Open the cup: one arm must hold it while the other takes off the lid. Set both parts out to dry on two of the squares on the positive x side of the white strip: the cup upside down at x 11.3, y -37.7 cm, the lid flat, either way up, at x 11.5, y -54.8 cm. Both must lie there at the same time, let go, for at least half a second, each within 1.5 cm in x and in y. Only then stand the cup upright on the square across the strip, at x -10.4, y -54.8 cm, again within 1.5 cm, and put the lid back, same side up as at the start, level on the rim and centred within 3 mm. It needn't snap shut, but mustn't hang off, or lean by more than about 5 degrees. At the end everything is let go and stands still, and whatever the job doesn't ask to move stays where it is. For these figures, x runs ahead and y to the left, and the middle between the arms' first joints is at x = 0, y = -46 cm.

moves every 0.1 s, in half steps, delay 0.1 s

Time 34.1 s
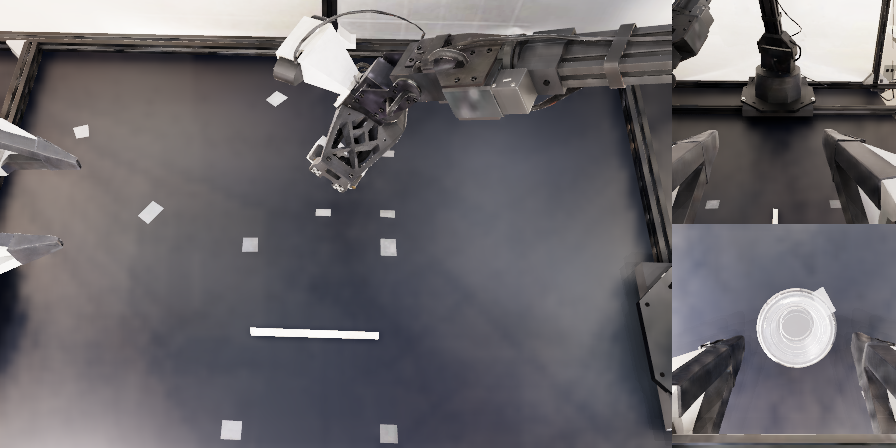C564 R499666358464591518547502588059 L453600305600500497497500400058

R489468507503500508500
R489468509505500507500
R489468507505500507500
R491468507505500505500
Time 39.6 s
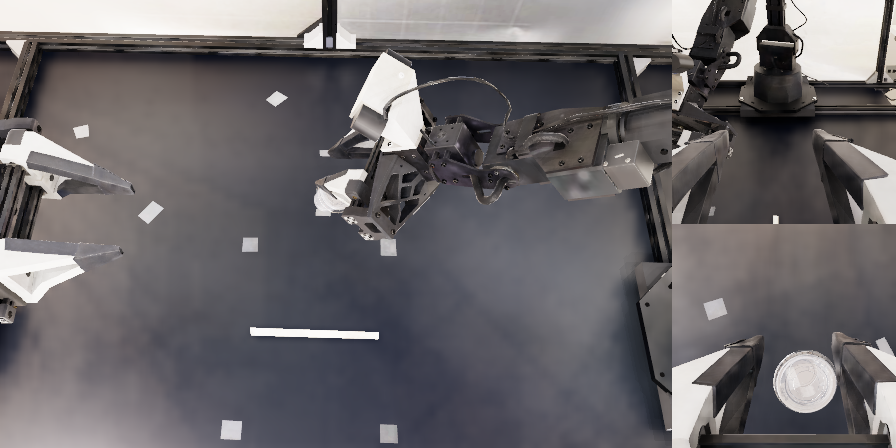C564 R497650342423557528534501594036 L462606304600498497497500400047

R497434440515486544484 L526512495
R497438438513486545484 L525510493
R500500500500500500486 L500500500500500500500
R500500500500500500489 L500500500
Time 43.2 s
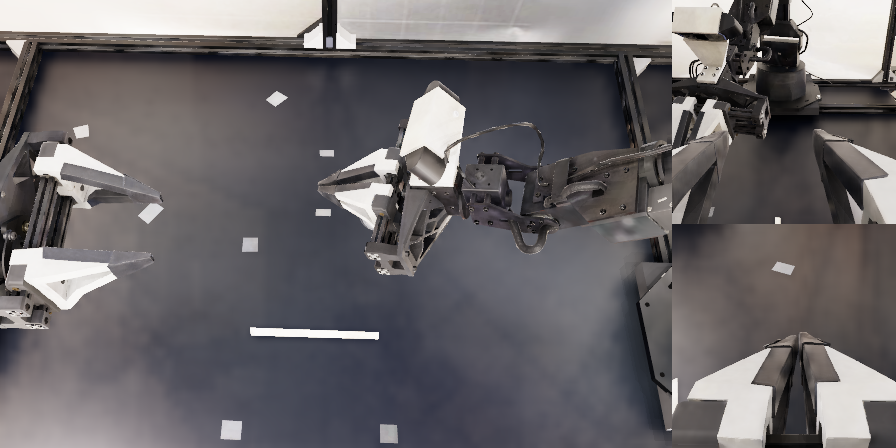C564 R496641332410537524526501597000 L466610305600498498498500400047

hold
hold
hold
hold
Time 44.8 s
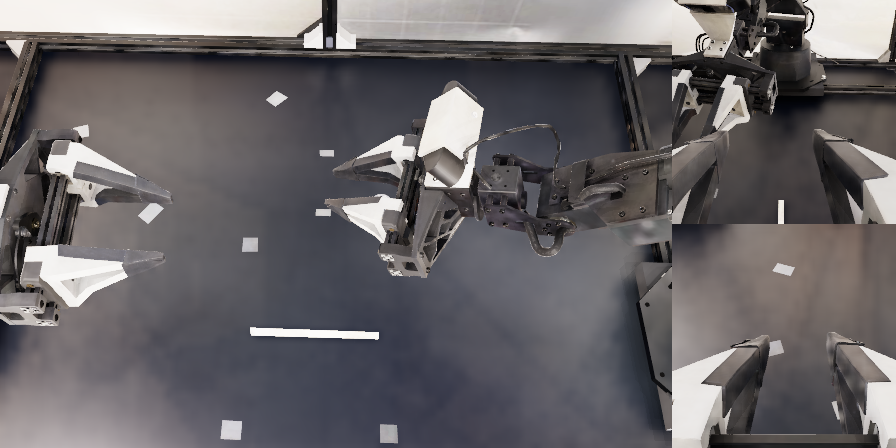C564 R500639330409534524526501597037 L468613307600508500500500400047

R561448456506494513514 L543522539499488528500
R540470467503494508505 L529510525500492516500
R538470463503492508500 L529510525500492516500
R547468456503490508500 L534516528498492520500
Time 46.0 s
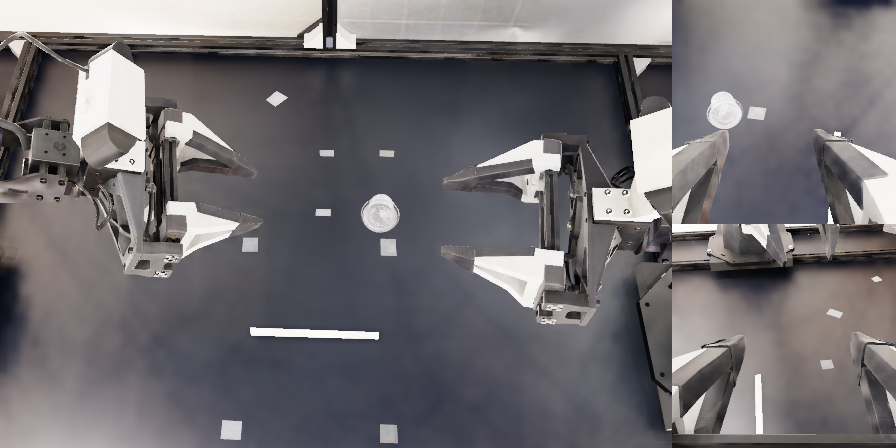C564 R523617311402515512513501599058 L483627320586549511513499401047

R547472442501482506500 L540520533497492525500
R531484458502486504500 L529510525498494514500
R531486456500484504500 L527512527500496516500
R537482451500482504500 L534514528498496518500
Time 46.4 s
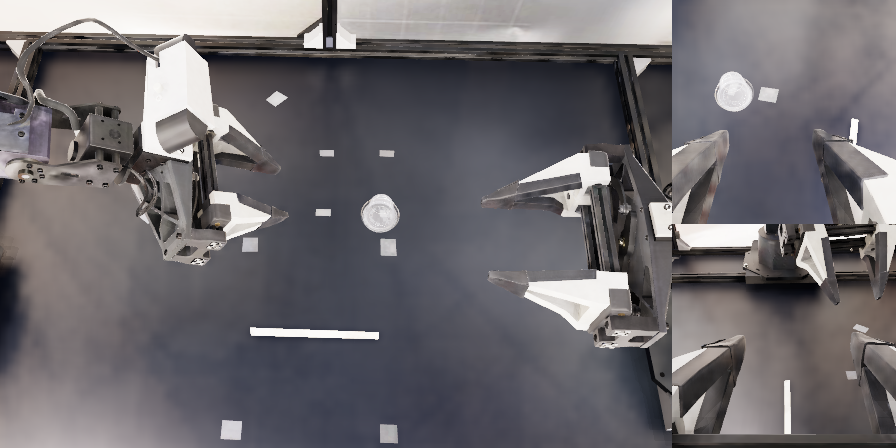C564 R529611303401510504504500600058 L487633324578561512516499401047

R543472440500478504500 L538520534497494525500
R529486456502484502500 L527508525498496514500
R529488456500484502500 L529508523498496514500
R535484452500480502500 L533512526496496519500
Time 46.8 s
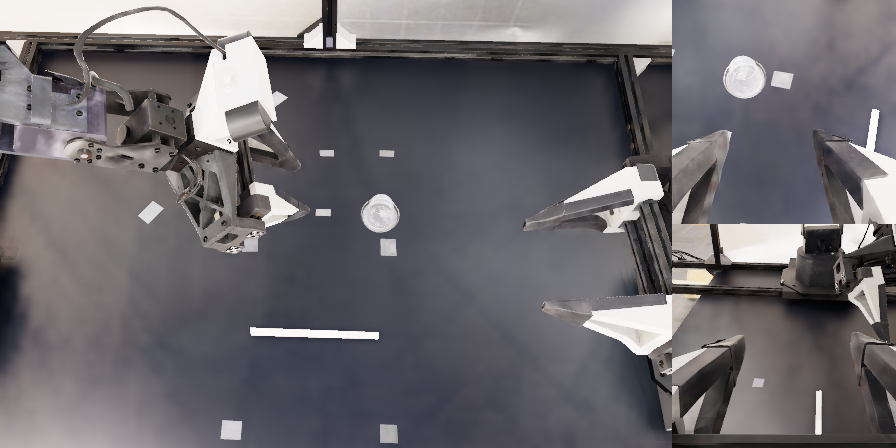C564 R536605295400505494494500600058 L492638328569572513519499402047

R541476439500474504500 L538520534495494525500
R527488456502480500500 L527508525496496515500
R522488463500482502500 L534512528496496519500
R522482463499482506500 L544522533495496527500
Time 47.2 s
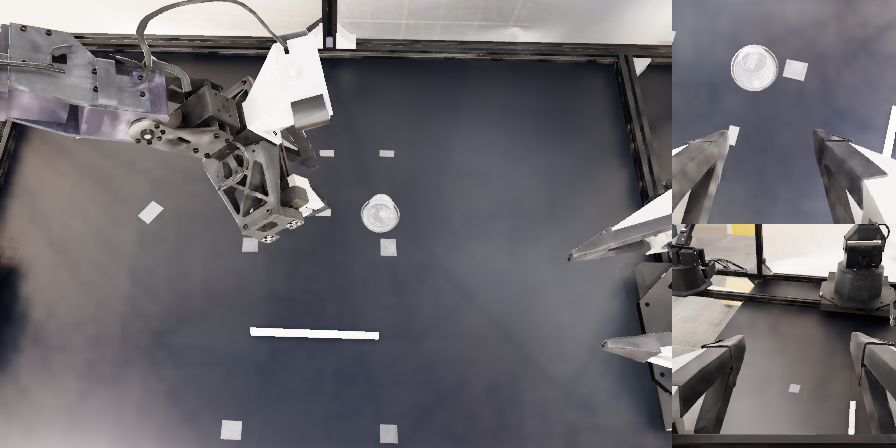C564 R542601287402501482482500598058 L497644332557581512521499402047

R516486466498484504500 L536516528495496523500
R506498481500492500500 L536520530495496525500
R497504492 L542522531493496527500
R496506497 L536516528495496523500
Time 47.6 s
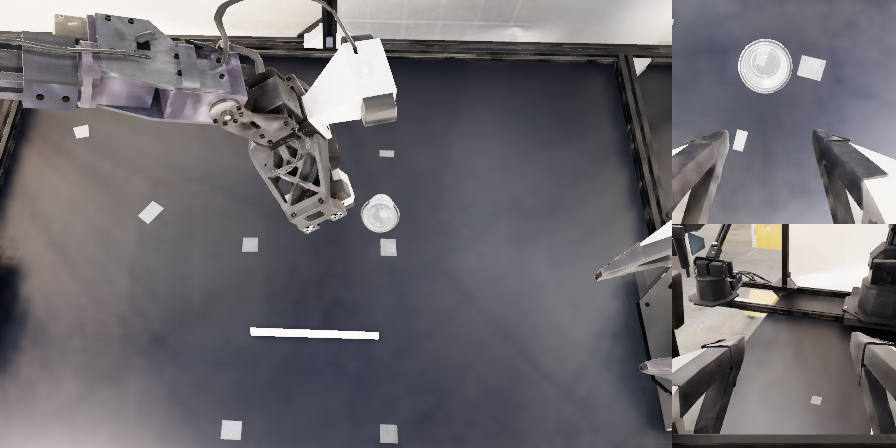C564 R545598283403497475475499597058 L503651337541591509523499403047

R496506497 L531512524496496519500
R496506497 L531508521496498517500
R496506498 L528506519496498517500
R496504498 L524498517497498512500
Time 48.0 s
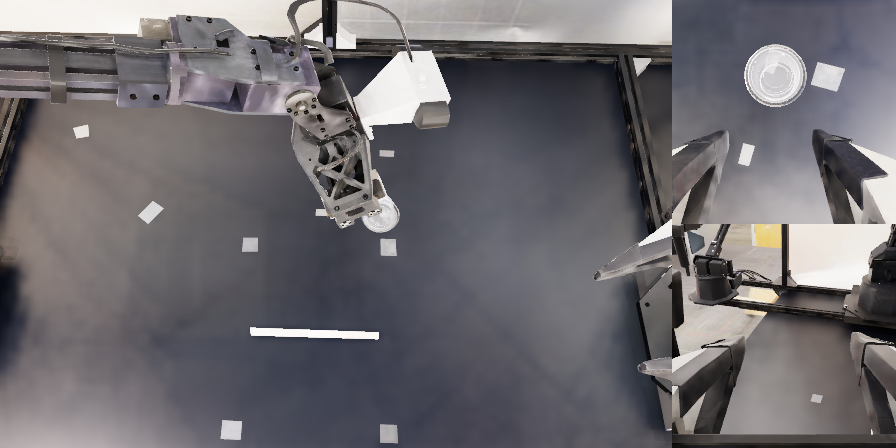C564 R545599283403498475475500597058 L507658339526596506524499403047

L520492516499498508500
L518490512497498508500
L517486510497498510500
L513486510497498510500
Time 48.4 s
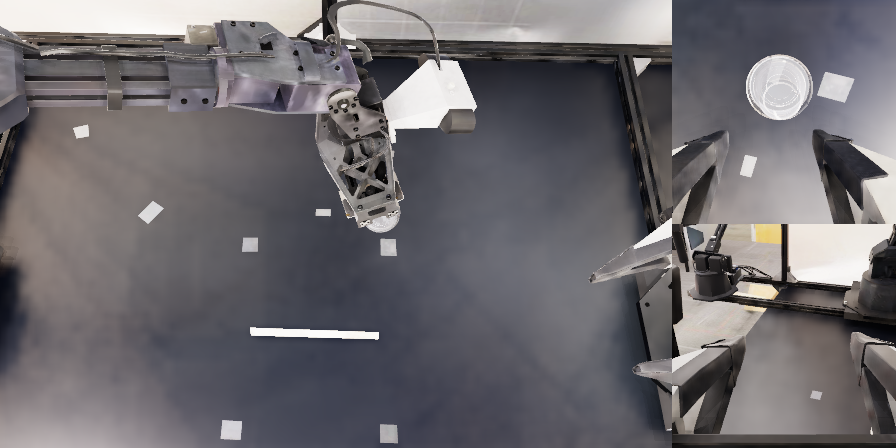C564 R544599283403499475475500597058 L510662341517599503525499403047

L513486510497498510500
L513484509497498510500
L511482507497498506500
L509474509
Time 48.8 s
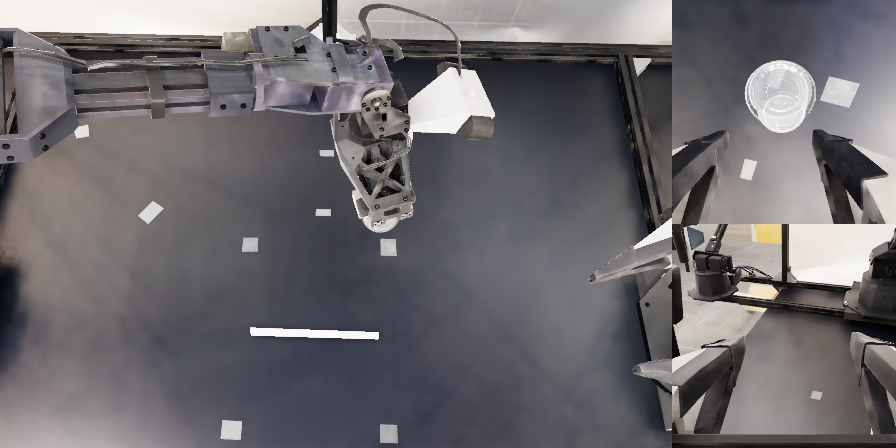C564 R544599283403499475475500597058 L511665341507600501525499403047

L509470507
L509468509
L507468507
L507470507
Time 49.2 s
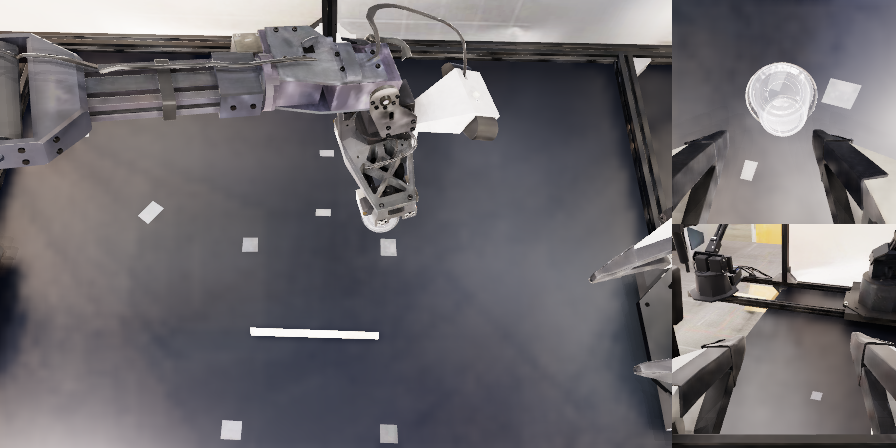C564 R544599283403499475475500597058 L511665341505600500525499403047

L507470505
L506474503
L504476502
L502482502
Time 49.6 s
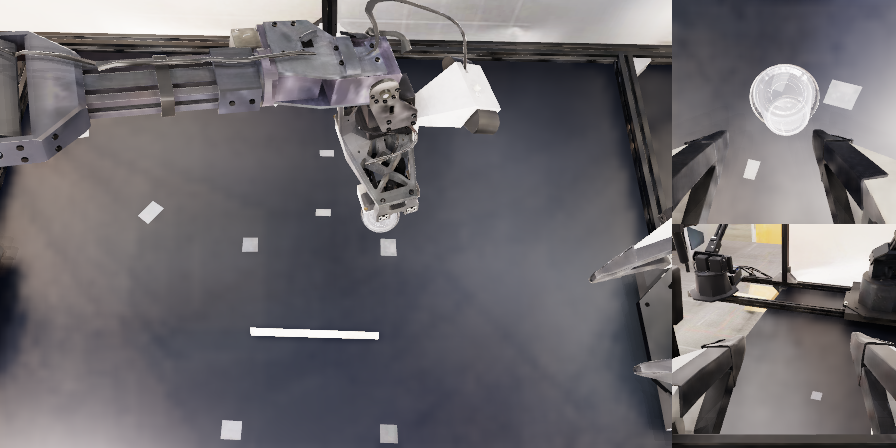C564 R544599283403499475475500597058 L512663342506600500526499403047

L502490502
L502496500
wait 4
L507504491502504502500
L514510484502506502500
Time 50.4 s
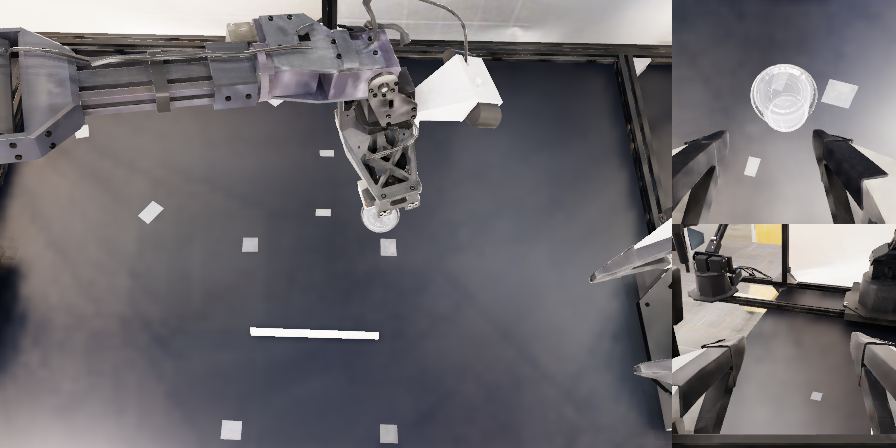C564 R544599283403499475475500597058 L512661342508600501526499403047

L512522484
L506544481500504504500
L500556486499504506500
L496556486499504506500
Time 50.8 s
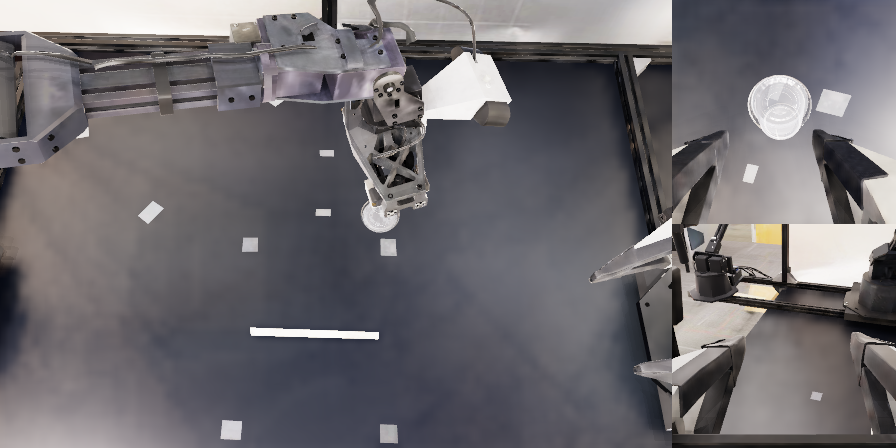C564 R544599283403499475475500597058 L515660342510599502525499403047

L492556487499502508500
L493554489499502508500
L493554489499502508500
L491552489499502506500
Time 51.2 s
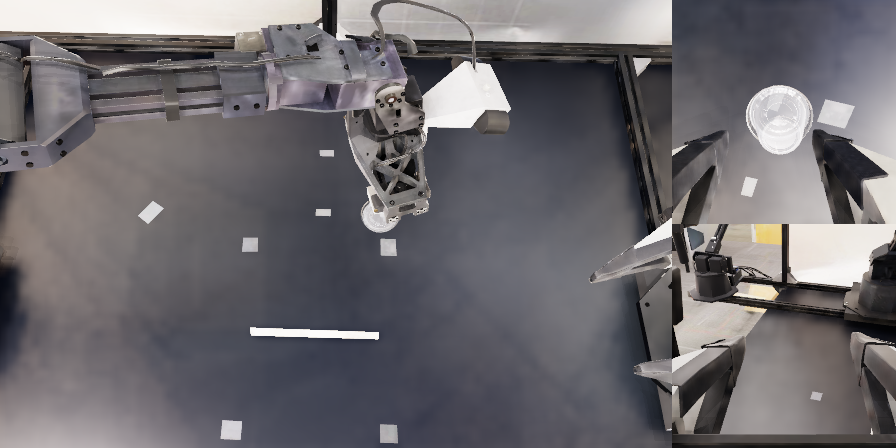C564 R544599283403499475475500597058 L515664342510599502525500403047

L488554487497502508500
L490548487497502508500
L490542487499504508500
L490536487499504506500
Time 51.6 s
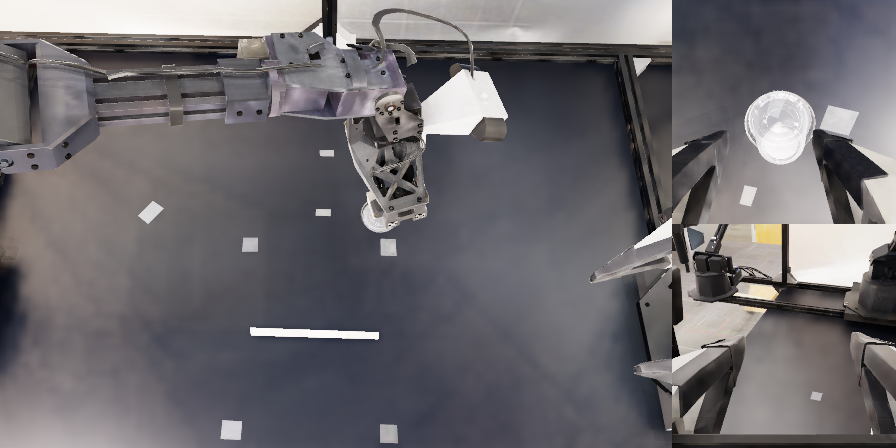C564 R544599283403499475475500597058 L515666342510599502525500403047

L491534489499502506500
L490534487499502508500
L491532489499504508500
L493526489499502506500
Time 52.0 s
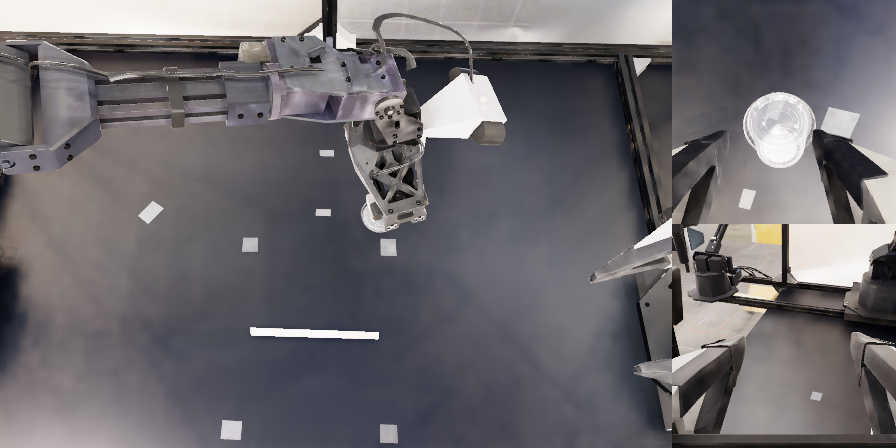C564 R544599283403499475475500597058 L515668342509600502524500403047

L495518491
L496510498
L498506500
hold
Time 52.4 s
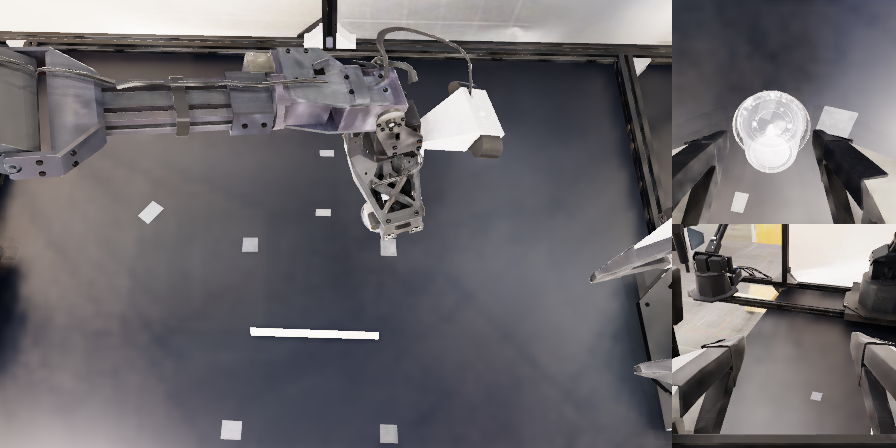C564 R544599283403499475475500597058 L514671340507600502524500403047

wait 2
L500502500
L498504500
hold
L500502498
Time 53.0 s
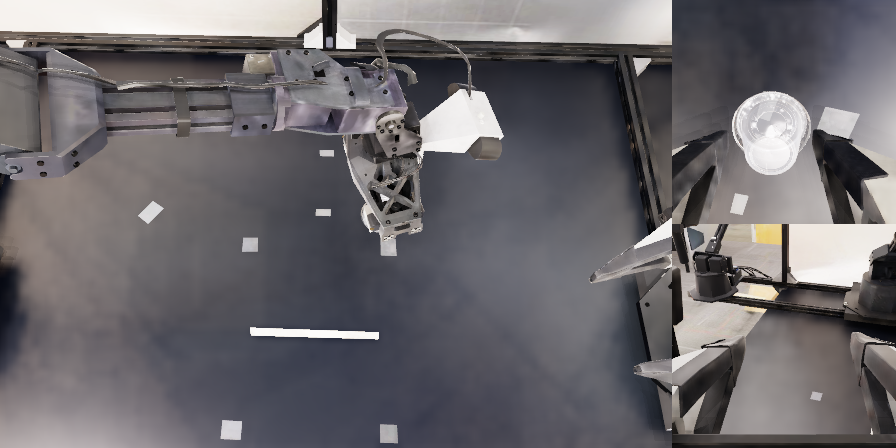C564 R544599283403499475475500597058 L514671340507600501524500403047

hold
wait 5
L500500500498500500492
L500500500498500500492
L500500502498500500484
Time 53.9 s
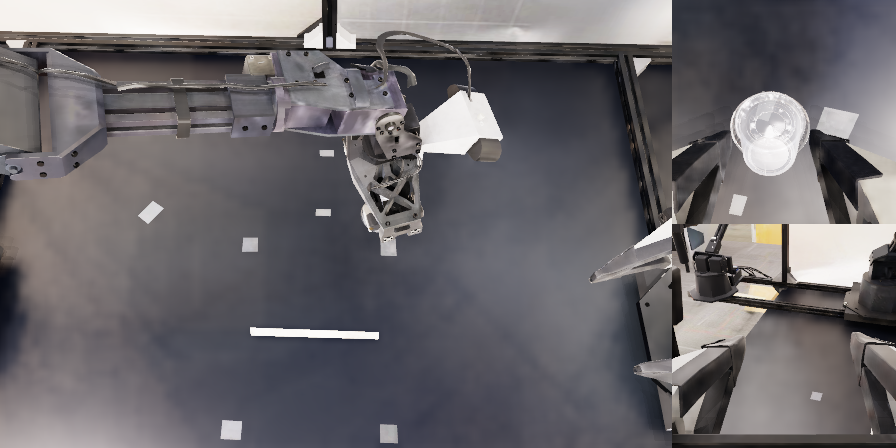C564 R544599283403499475475500597058 L514672340507600501524500403042

L500498504500500498484
L500500504500500500484
L500498504500500500484
L500496502500500500492
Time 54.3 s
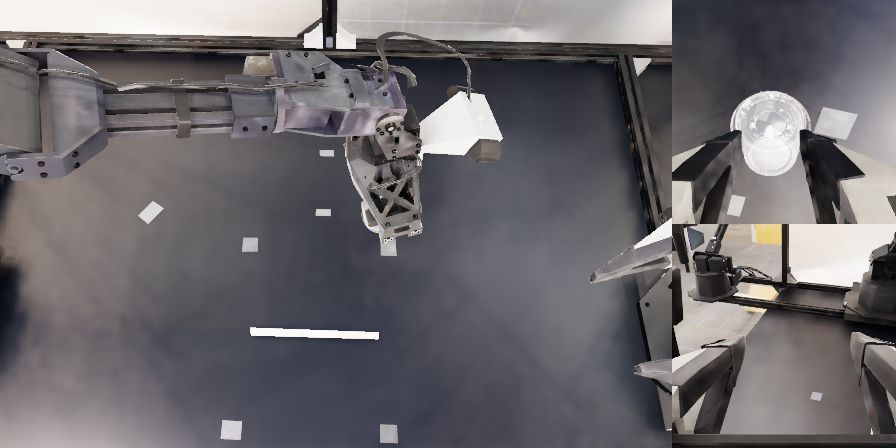C564 R544599283403499475475500597058 L514672340507600501524499403032

L500498502500500500492
L500482498503502488492
L500468498505502475490
L493444489508502463490
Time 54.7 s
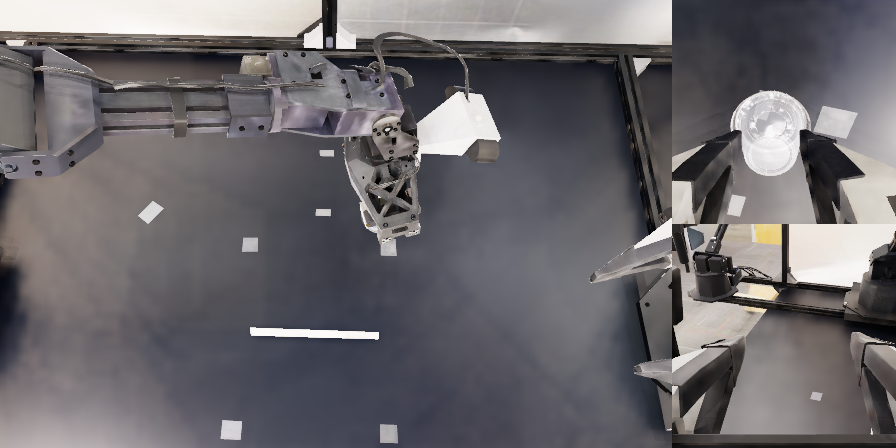C564 R544599283403499475475500597058 L514672340510600502523499403032

L487426479509502457490
L481416474510504452490
L478422464511506454490
L473428457511508454490
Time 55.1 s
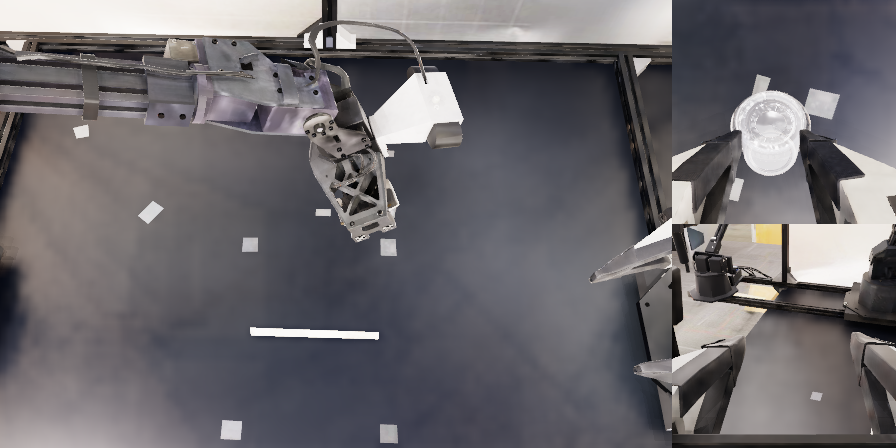C564 R544599283403499475475500597058 L511662338533594507522499402032

L470432455509508455490
L469436455509508455490
L469438455509508455490
R483506508499504506500 L466442454507508455490
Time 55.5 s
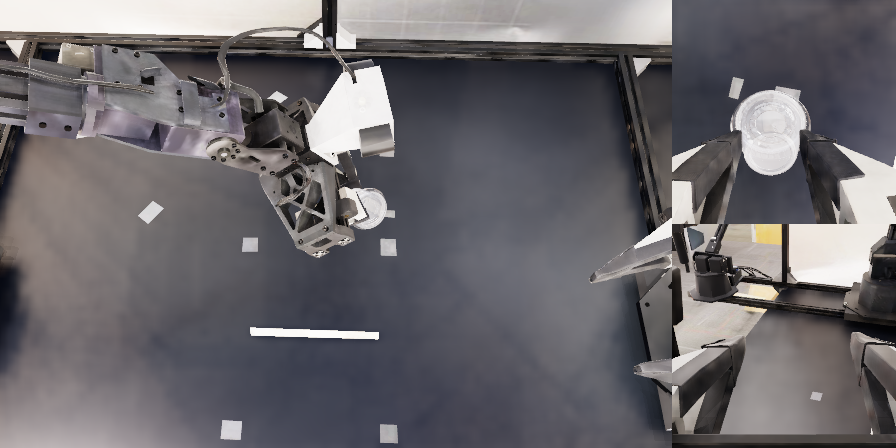C564 R544599283403499475475500597058 L506651331558581510517500402032

R463512514497508510500 L466444452505508455490
R445522527498514514500 L466448452505508457490
R434530534498518514500 L466452454505510459490
R449528528497514510500 L474468465503508471490
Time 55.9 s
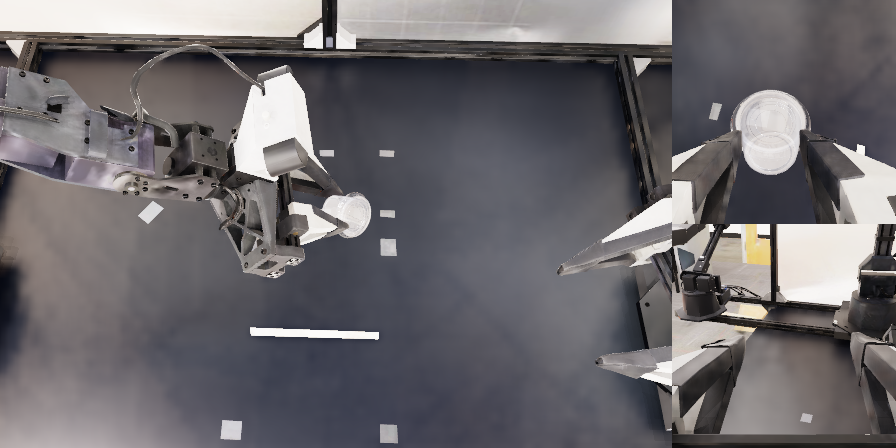C564 R537600285403491479479499598058 L501641323577563510513500401032

R449528528495514513500 L476470465503508471490
R443530533498514514500 L471468463502508470490
R455526530497512512500 L476472467501506474490
R453522532498512514500 L476472465501508474490
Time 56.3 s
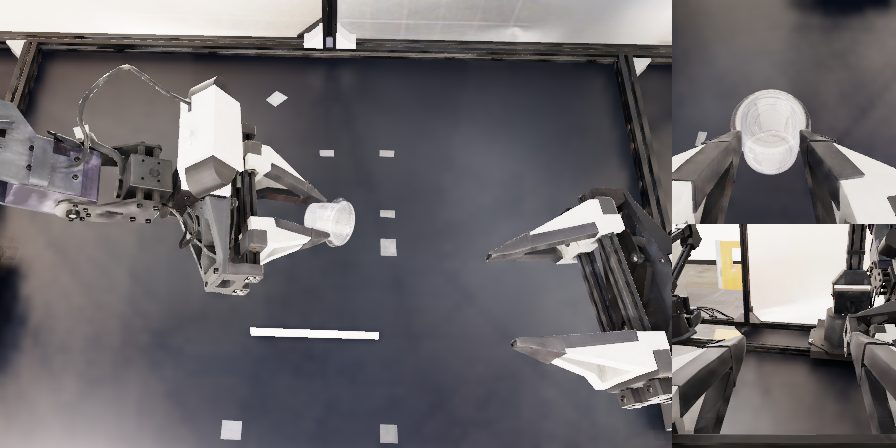C564 R527604289402483487487499599058 L497634318588547507508500400032

R443518531498512516500 L471470463500508470490
R453510528500510516500 L476474467501508474490
R451508530500510516500 L475472463501508474490
R445512531500510518500 L475470461501510472490
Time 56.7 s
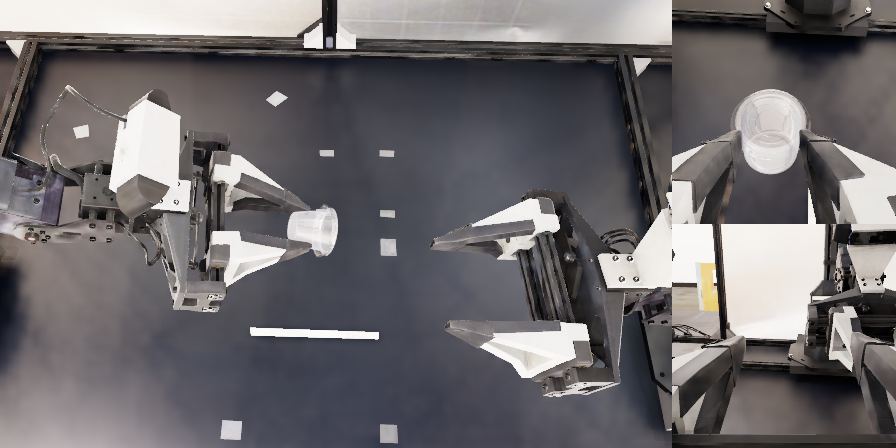C564 R518609294403476493492500600058 L494628312595531504504500400031

R453508528500510516500 L478478466499508476490
R461506525500508514500 L482480470499508478490
R464504522502506514500 L485482474500508480490
R468502522501506512500 L487484473498508482490
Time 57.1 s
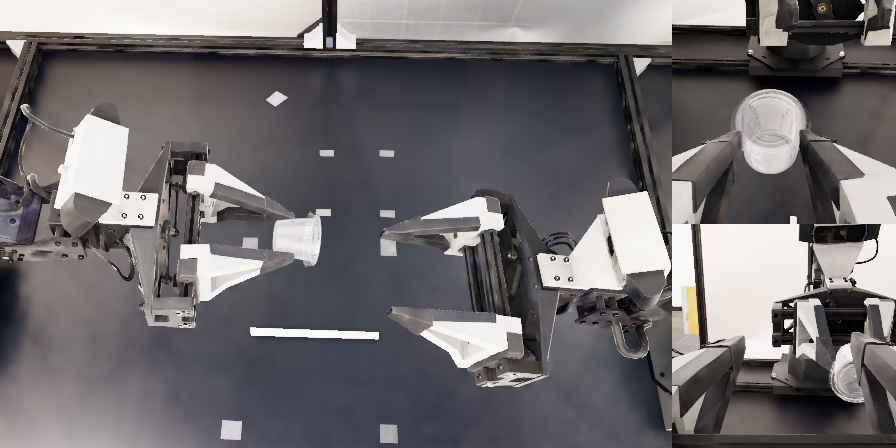C564 R508612297405468497497500600058 L491622307599515500500501400031

R474500519501506512500 L487490475498506486490
R482498516501504510500 L489494479499504488490
R488496514501504510500 L494494485499504488490
R490494513499504510500 L497498488499504488490
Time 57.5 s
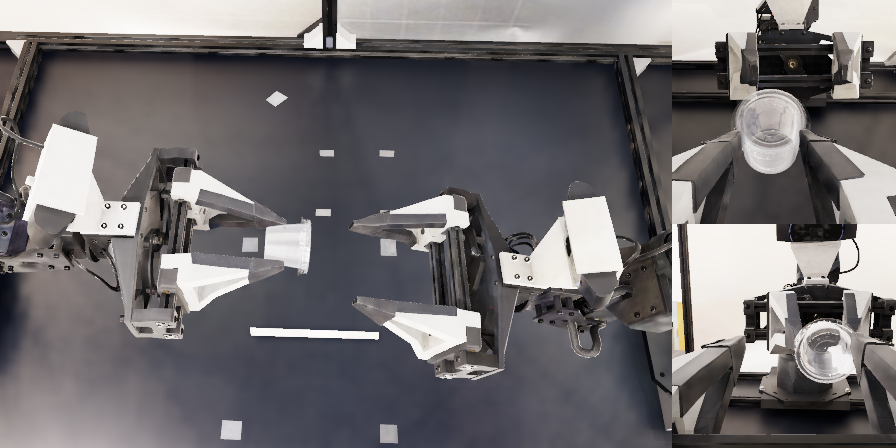C564 R503614300407464499499499600058 L490617304600505497497501400031

R491494511499504510500 L499504490499502488490
R491492511501504510500 L501508490499502490490
R493492511501502510500 L501510488499502490490
R495492511501502510500 L501512490499502492490
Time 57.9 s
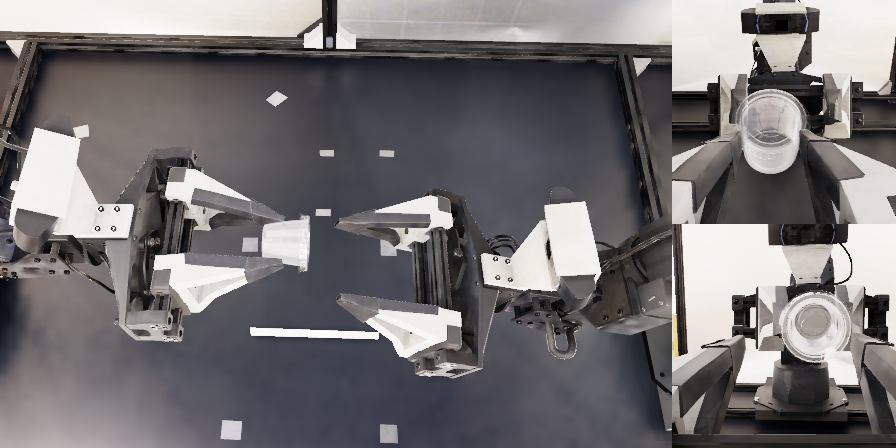C564 R500615301409459500500499600058 L490614303600495496496500400031

R501490510501502506500 L499516492
R505488505 L498520496
R506486503 L498524496
R507486505 L498524496
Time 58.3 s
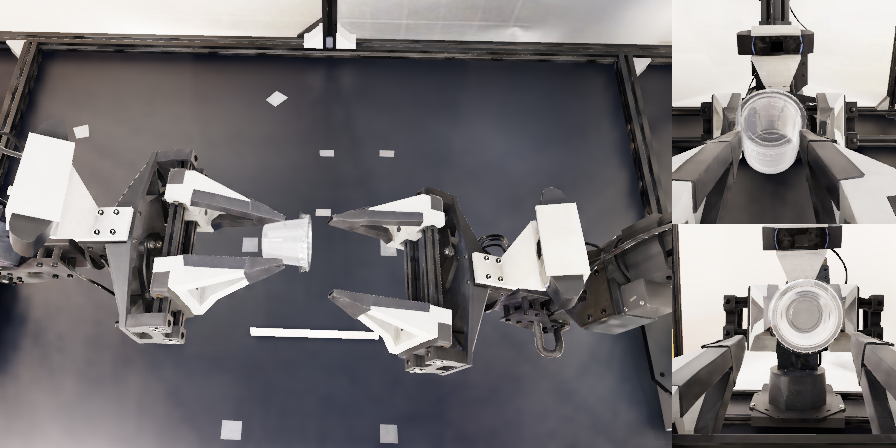C564 R499615302410457500501499600058 L490613303599490496496500400031

R507486505 L498522496
R506488503 L498516496
R506488501 L500510496
R504494502 L500506498
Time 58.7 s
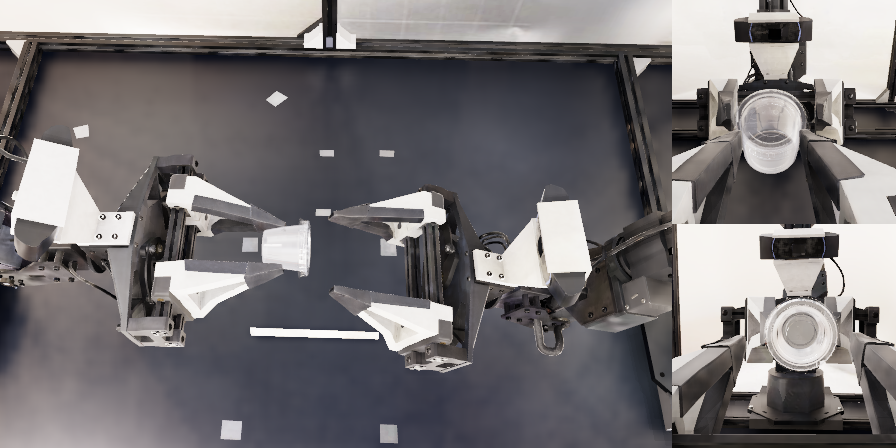C564 R499614302410457501501499600058 L490615302600492496496500400031

R504498502
hold
hold
hold
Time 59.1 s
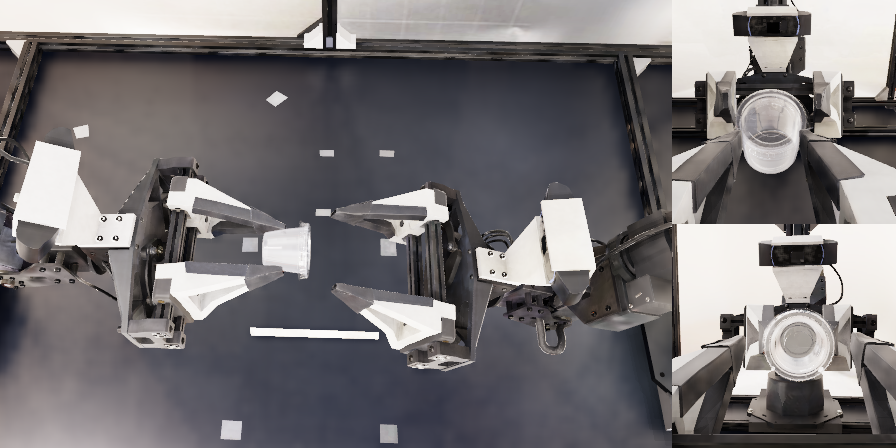C564 R500614302410456501501499600058 L490616302600492496496500400031

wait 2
R488502499
R480504502
R478504503
R478506503500502500500
R476508501
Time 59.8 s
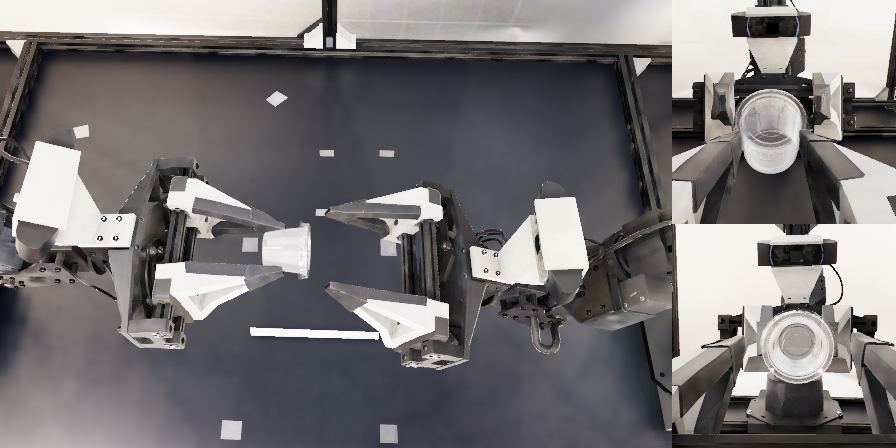C564 R498614303410456501501499600058 L490616302600492496496500400031

R476508499
R477508497
R479506494
R479504496
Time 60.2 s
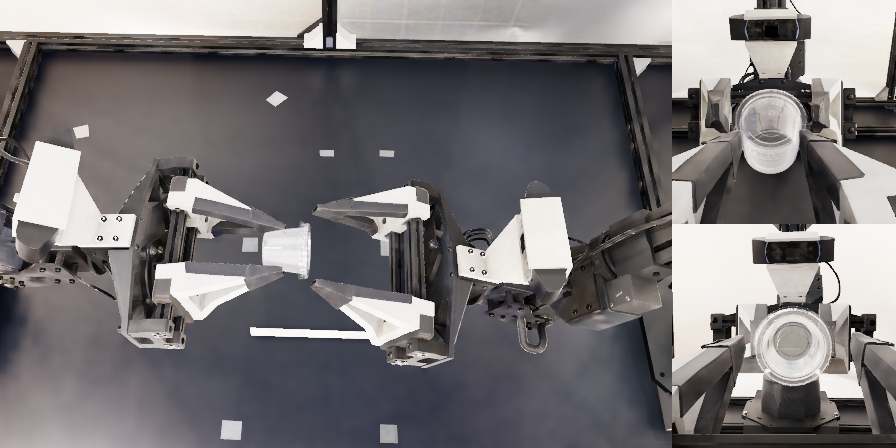C564 R495614303410456502502499600058 L490616302600492496496500400031

R483506496
R487506495
R490504497
R491504495
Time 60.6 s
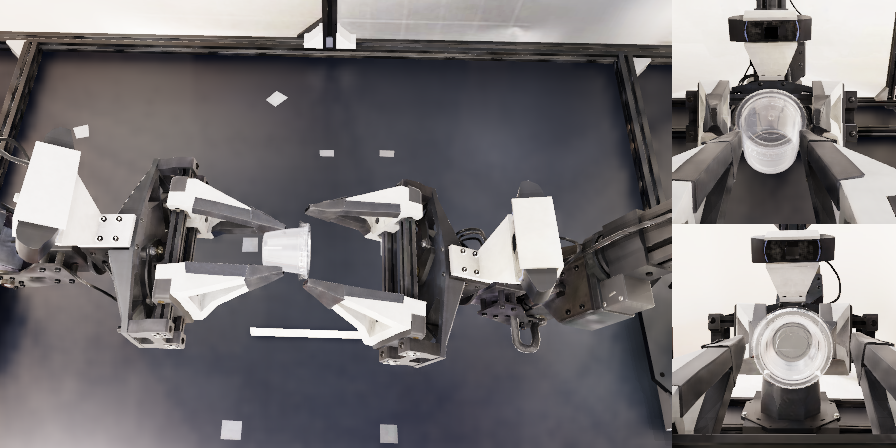C564 R494614303410456502502499600058 L490616302600492496496500400031

R491504495
R491504495
R494504497
R496504497
hold
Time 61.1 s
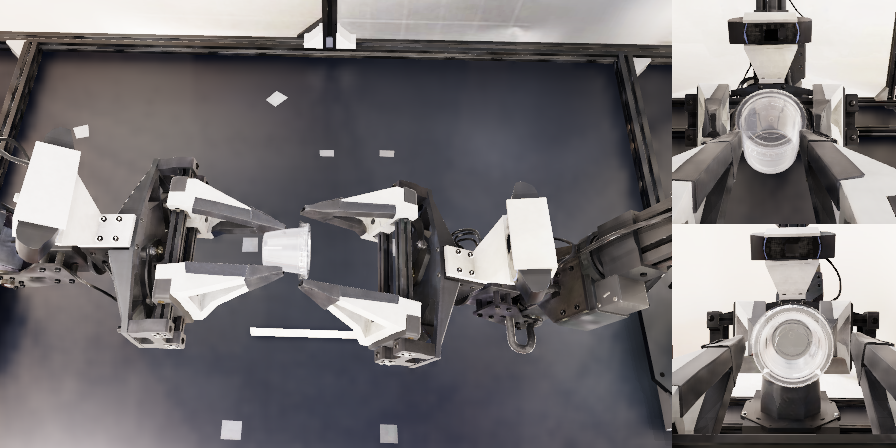C564 R493615303410456502502499600058 L490616302600492496496500400031

hold
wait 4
R500498498
R498496496
R498498496498500500492
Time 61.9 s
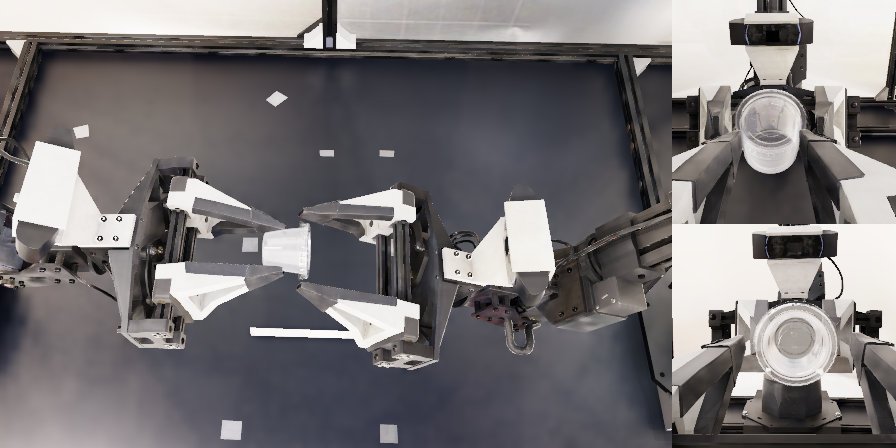C564 R493615303410457502502499600058 L490616302600492496496500400031

R500496498500500500492
R500498500500500500484
R500498500500500500484
R500496500500500500484
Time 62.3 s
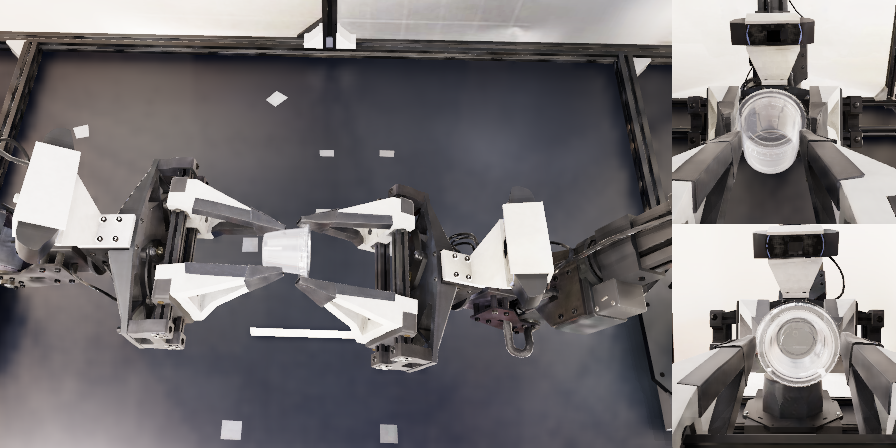C564 R493615303410457502502499600046 L490616302600492495495501400031

R500496500500500500484
R500496500500500500492
R500496500500500502492
R506496499500500502492
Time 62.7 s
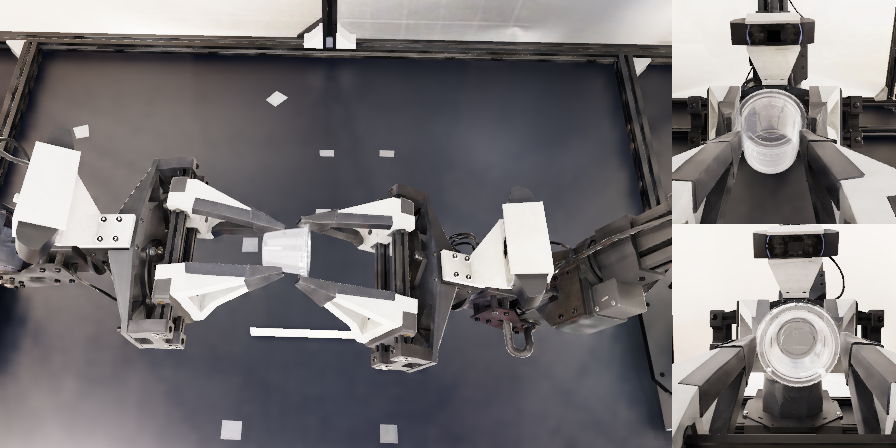C564 R493615303410457502502499600045 L490616302600492495496501400031

R510498501
R522498499
R532498498
R541504503499500490490 L491508505499498512490
R543512505499502478490 L481516512501498524490
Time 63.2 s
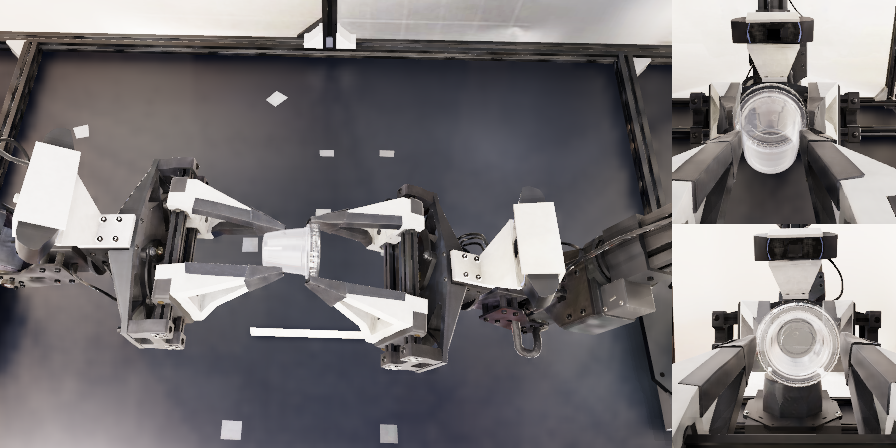C564 R495615302410457502502499600045 L490616302600494496496500400031

R545530519498504466490 L473528525502494534490
R544546529497508458490 L470540536501492540490
R541560541497512454490 L471548544501488542490
R537564542495512454490 L473548547501488542490
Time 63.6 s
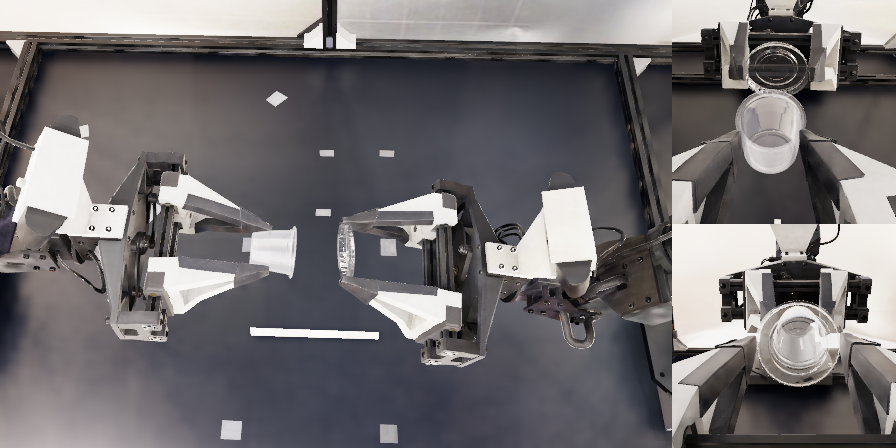C564 R502619304403475504504499600045 L486622305599514498498500400031

R531568543495512454490 L475552545499488542490
R529570543495512454490 L477550547499488542490
R528572545493512455490 L483544544499488540490
R527572543493512457490 L485540544499488540490
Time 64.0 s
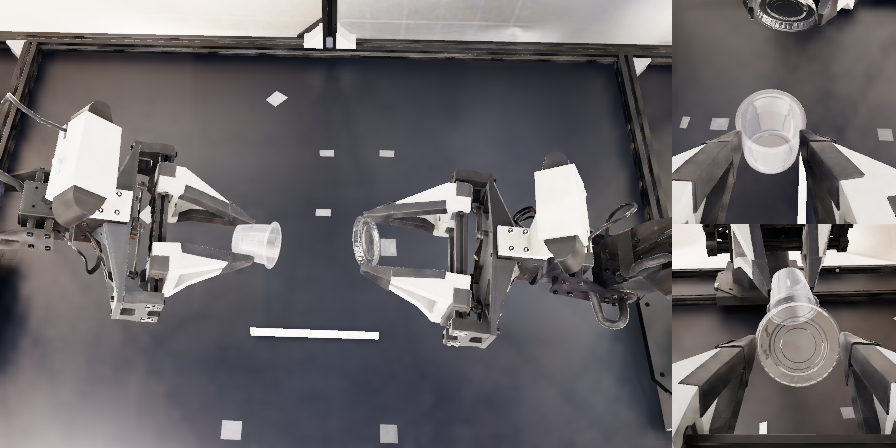C564 R506629311401502510510500599045 L481633312591541504504500400031

R525574541491512455490 L485540544497488541490
R525574539491512455490 L487542544497488541490
R521570540491512457490 L487548542497488541490
R515564541489514459490 L489548542495488541490
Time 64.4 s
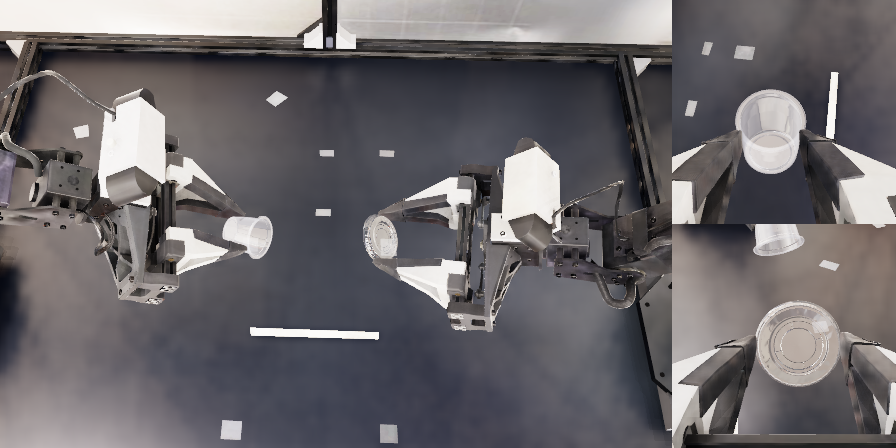C564 R510641317406530516517500599045 L477641318577563508511500401031

R513564539489512459490 L489550542493488541490
R513566539489512459490 L489550540493490541490
R511568539489512459490 L490550537493490541490
R510572537487512457490 L490552537493490541490
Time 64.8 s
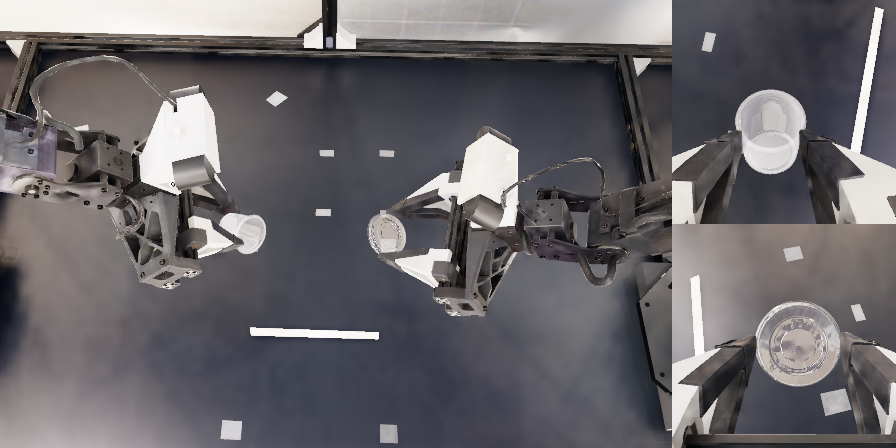C564 R513652323417553519523501597045 L474651324557581509517499402031

R510574533487510457490 L492552533493492541490
R510570531487510461490 L492550531492490537490
R507552523491508473490 L495532523495494527490
R504544518491506477490 L498524518494494521490
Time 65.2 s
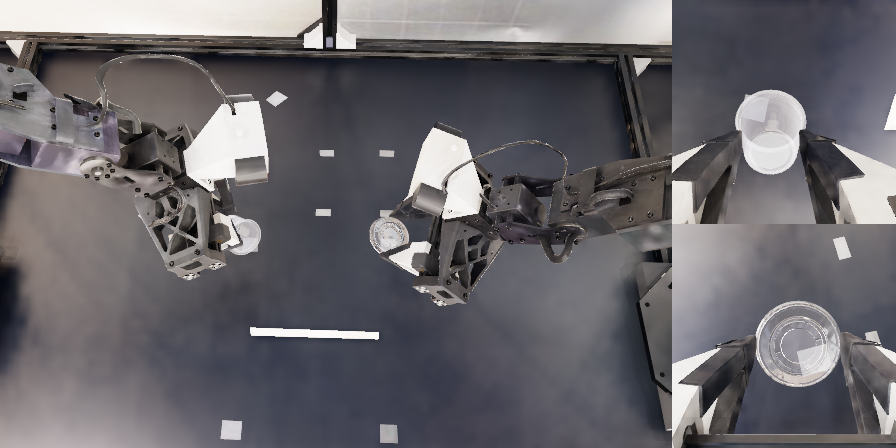C564 R515663328433572519528501596045 L472661328536593507522499402031

R504540516493504479490 L500522518496496519490
R504538514494504481490 L500524516496496519490
R504534514494504485490 L500516514498496514490
R503528512494504487490 L502512514497496510490
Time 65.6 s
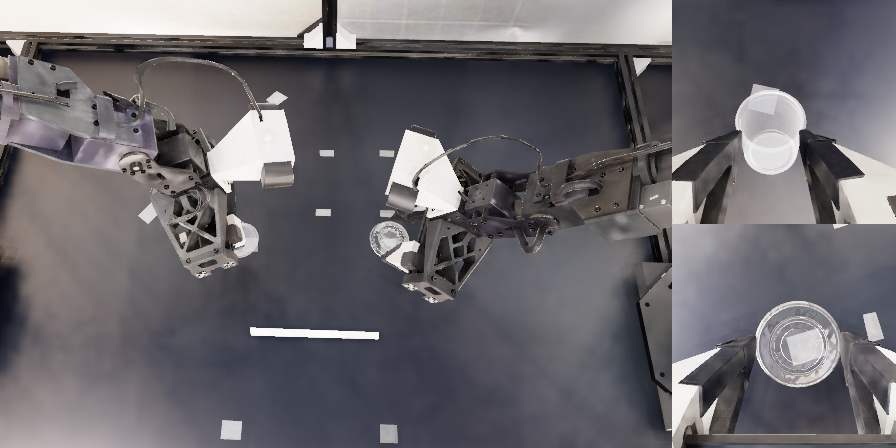C564 R515669329443580517530501595045 L471666329523597505523499403031

R503526512494504485490 L501510512497496512490
R503524510494504483490 L501508512496498517490
R503524508494502481490 L501508510496498519490
R503524508493502479490 L503506510496498517490
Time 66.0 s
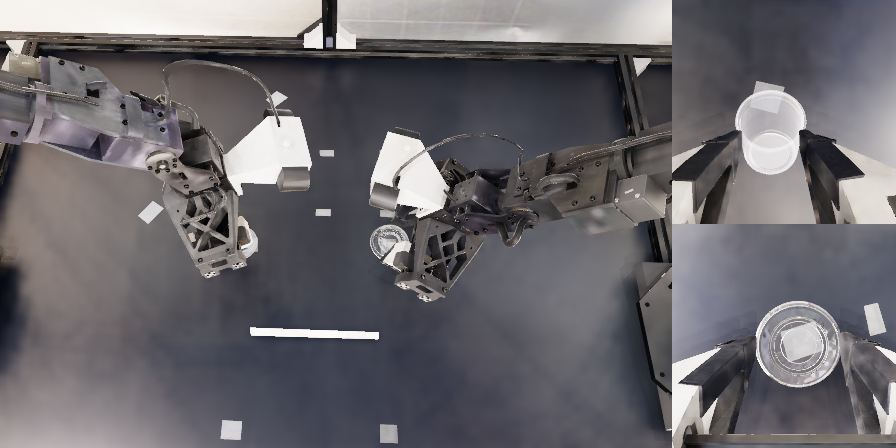C564 R516673330451586514531502595045 L470669330514599502524499403031

R501518508494502485490 L501502510497498512490
R503512508497502492490 L503498508499498506490
R503508508 L503492510
R501506508 L503492510
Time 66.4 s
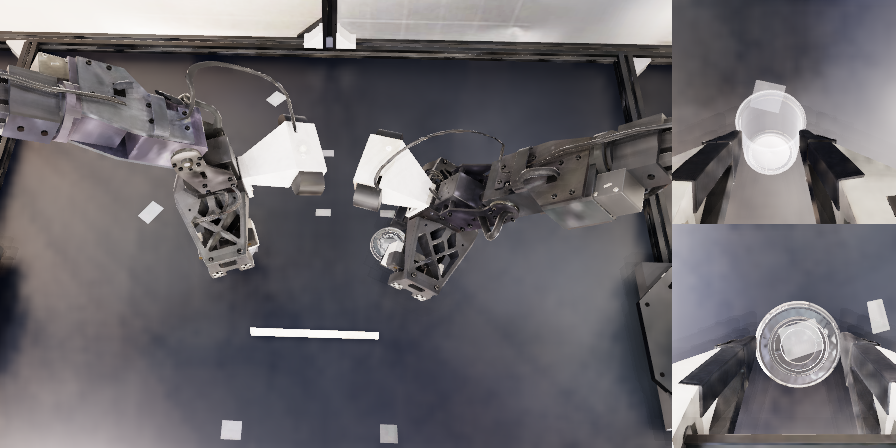C564 R516674330458590512531502595045 L470670330506600501524499403031

R501506508 L505492509
R501506506 L505492509
R500506504 L501494506
L500496504
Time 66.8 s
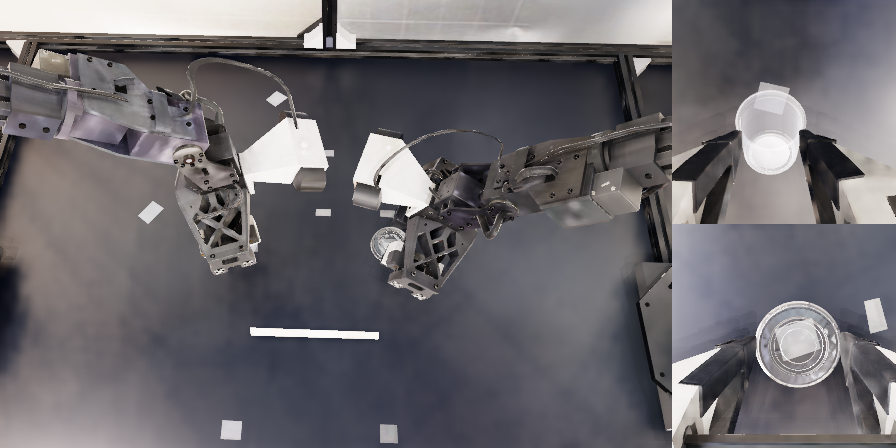C564 R516675330458590512531502595045 L470670330506600501525499403031

L502496502
hold
L502496500
hold
L508502501
L516504500
L516510500
